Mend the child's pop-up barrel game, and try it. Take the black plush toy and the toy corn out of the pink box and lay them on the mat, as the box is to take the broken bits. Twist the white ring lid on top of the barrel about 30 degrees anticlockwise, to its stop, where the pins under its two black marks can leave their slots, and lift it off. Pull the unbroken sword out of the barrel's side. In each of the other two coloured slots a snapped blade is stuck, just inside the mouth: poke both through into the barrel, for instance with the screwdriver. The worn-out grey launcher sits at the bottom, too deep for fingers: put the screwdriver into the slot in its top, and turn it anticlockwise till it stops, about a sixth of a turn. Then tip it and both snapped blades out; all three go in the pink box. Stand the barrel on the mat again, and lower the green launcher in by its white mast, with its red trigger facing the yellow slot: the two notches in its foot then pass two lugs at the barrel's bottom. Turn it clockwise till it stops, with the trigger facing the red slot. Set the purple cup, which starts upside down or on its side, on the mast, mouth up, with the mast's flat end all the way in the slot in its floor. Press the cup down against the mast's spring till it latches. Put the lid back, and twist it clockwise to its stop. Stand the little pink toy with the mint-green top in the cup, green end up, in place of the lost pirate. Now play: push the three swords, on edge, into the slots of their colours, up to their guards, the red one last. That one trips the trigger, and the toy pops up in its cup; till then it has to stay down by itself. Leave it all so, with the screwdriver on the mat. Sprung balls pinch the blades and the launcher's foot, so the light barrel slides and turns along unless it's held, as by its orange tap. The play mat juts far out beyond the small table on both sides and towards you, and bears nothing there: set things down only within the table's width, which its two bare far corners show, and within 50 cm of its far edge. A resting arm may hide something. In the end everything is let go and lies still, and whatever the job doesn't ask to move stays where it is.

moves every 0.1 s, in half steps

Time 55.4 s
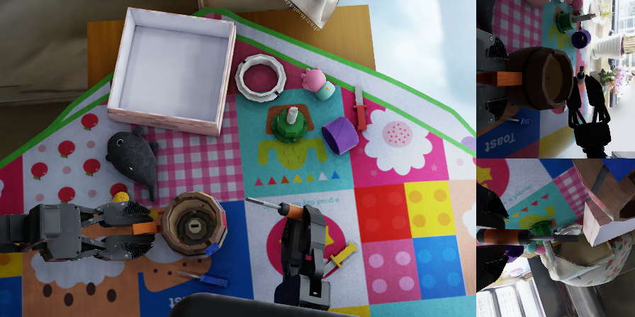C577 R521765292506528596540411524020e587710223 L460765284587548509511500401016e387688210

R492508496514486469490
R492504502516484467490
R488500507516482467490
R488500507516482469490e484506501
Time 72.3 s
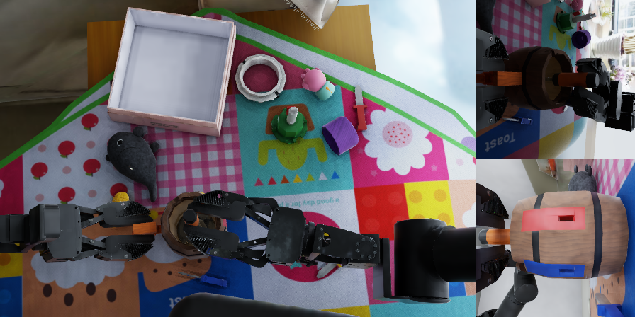C577 R476744286402502520480500402020e595690263 L460765284587548509511500401016e387688210

hold
R500494500500512500490
R500488500500522500490
R500464500500524502490
R498444498500524502490
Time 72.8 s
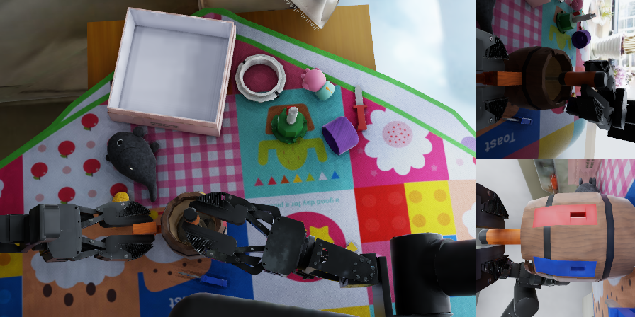C577 R477740287406502535465501406020e599689261 L460765284587548509511500401016e387688210

R498436500500530502490
R496436498500534502490
R498438496498536502490
R498438494496536502490
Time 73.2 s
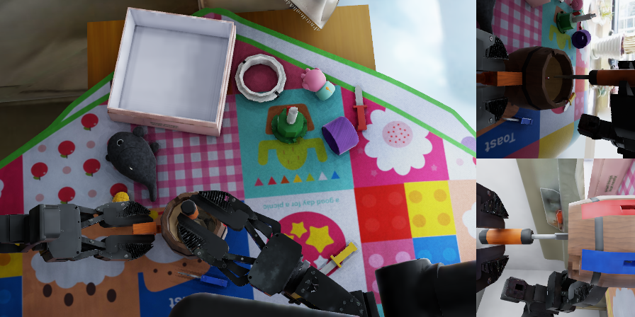C577 R477728288419502558442501419020e603687259 L460765284587548509511500401016e387688210

R516452503488528491490e523492481
R531464512481520485490e541472486
R549476521477514481490
R551484521475506479490
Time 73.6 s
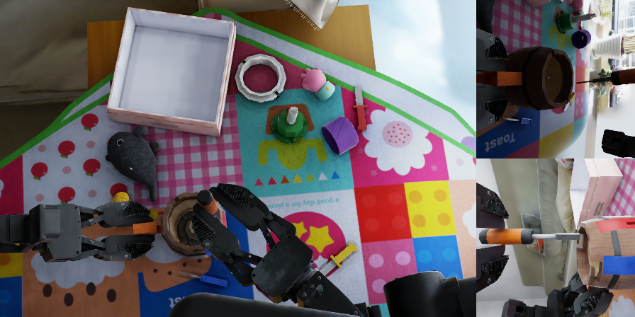C577 R485725290429522567431497428020e610681256 L460765284587548509511500401016e387688210

R555492523475504477490
R553496521475502477490
R553500519475502477490
R553504521475504477490
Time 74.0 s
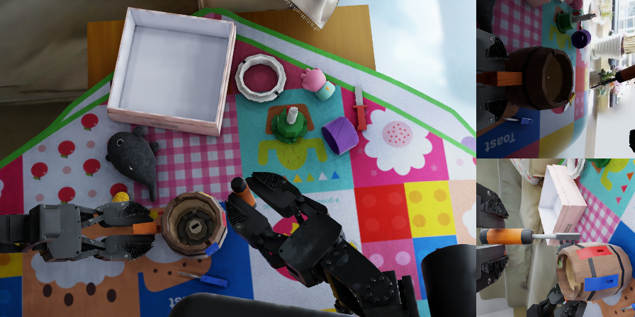C577 R497727294438548561428495431020e619668256 L460765284587548509511500401016e387688210

R553510519475504477490
R555514519477504477490
R557522517477504477490
R557528515475502475490
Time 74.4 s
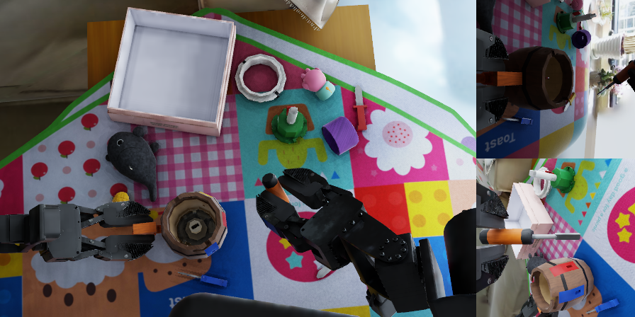C577 R507732295448568552426494434020e622660256 L460765284587548509511500401016e387688210

R559534515475504475490
R559536517477504477490e498490508
R537522514487502485490e498500502
R536526510487504485490
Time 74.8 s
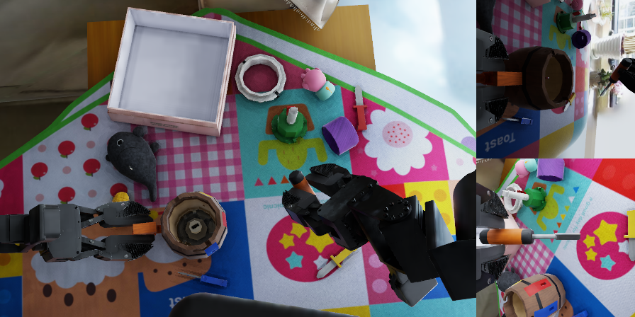C577 R519740296461584539423494436020e621657258 L460765284587548509511500401016e387688210

R546544498479504481490
R540534506485502483490
R540536506485504483490
R546548498481504481490
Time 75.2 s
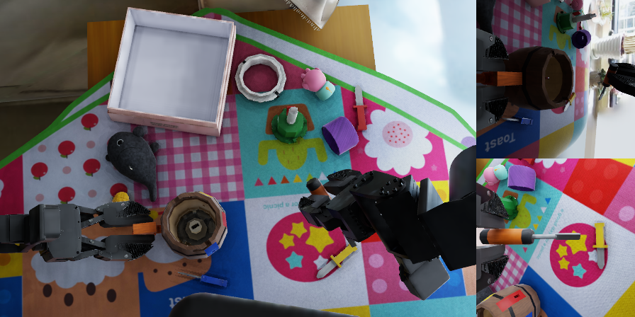C577 R525747296471591529422495438020e619657261 L460765284587548509511500401016e387688210

R542542502485502483490
R542544498483502483490
R546554494481504481490
R546552496483504483490
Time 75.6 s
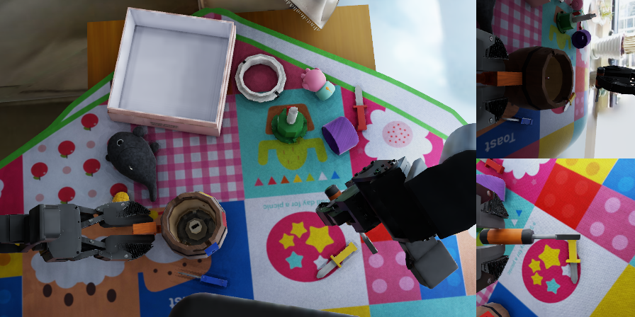C577 R535757294485598516420497441020e615659266 L460765284587548509511500401016e387688210

R544554492483504483490
R545556490481504483490
R543556490481502483490
R528536493489502489490
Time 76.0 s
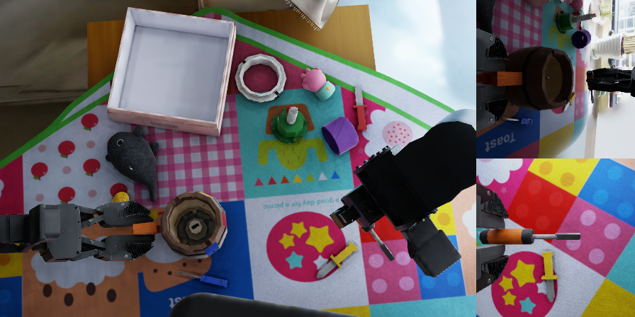C577 R543767293495600504418498442020e611662270 L460765284587548509511500401016e387688210

R518532495492502494490e488520501
R516536493494500494490e488524501
R512534495494500494490
R508526496494502496490
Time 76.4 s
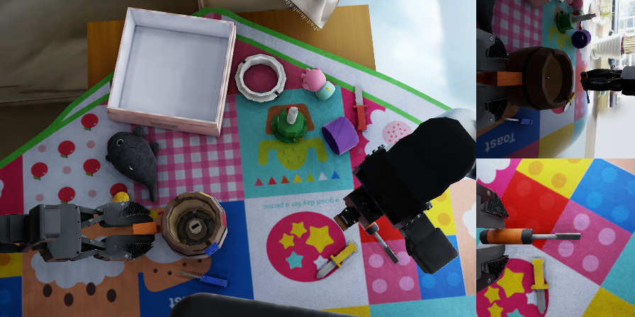C577 R545773292499600501418499443020e609665271 L460765284587548509511500401016e387688210

R510522495
R508520492
R504518494
R502518496
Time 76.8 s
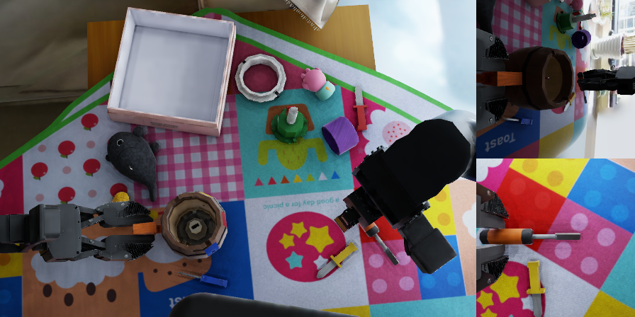C577 R546777292499600499418499443020e607667271 L460765284587548509511500401016e387688210

R504518496
R504518496
R502512496498500498523
R502506496498500498523
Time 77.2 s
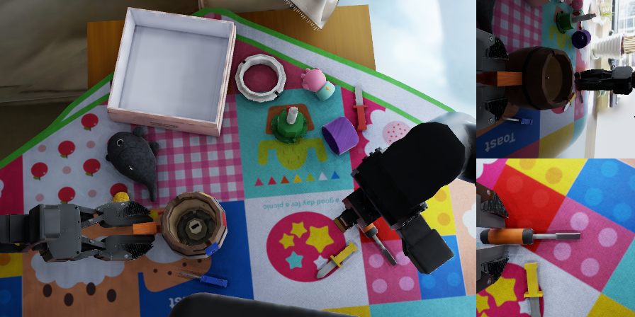C577 R546779292500600499418499443022e607668271 L460765284587548509511500401016e387688210

R504504498500500498520
R504504498500500498509
R504502496
hold
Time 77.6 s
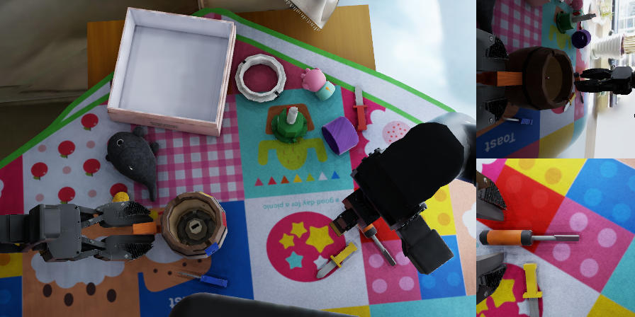C577 R546779292500600499418500443041e605668272 L460765284587548509511500401016e387688210

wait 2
R502502496490500493500
R502502494481500487500
R504500502479500483500
R508500504481502483500
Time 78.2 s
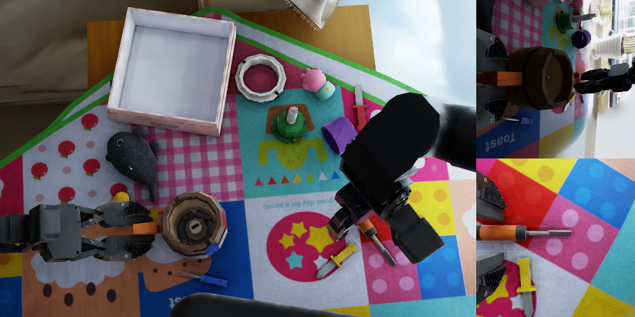C577 R546780289508599487418499443042e599669277 L460765284587548509511500401016e387688210

R508500506485502487500
R508500508491502489500
R506500506496500494500
R504500504
